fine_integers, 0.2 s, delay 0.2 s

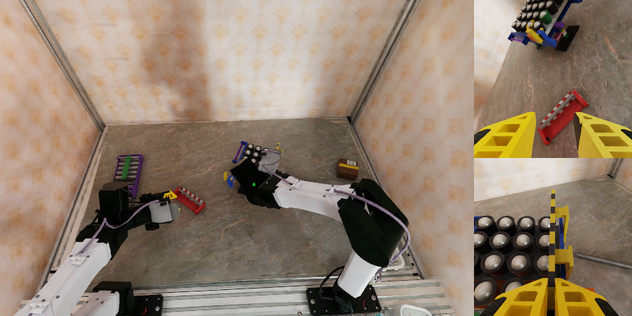R 374 -128 148, 80 -35 -48, -39 -92 2, 5. L 254 176 153, 54 -71 -46, -78 -21 -58, 33. Camera -119 16 833, 62 -4 -78, -5 -100 2
37400,-12767,14768,24775,-4823,14632,476,25370,17573,15340,17751,-19014,15676,3283

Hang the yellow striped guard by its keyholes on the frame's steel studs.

37427,-13077,14517,24926,-4879,14619,0,25354,17568,15328,17746,-19006,15670,3285
